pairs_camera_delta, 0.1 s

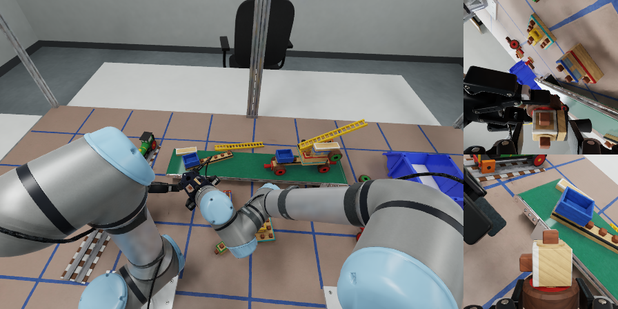R -117 126 877, -26 -1 97, 70 -69 18, 51. L -198 120 857, 96 8 26, -27 3 96, 48. Camera 897, 1 -67 -74

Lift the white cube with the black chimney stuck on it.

R: grip=-40 | L: position x=-4 y=+0 z=-1 rotation rx=+0.1 ry=+0.0 rz=+0.0 grip=-1
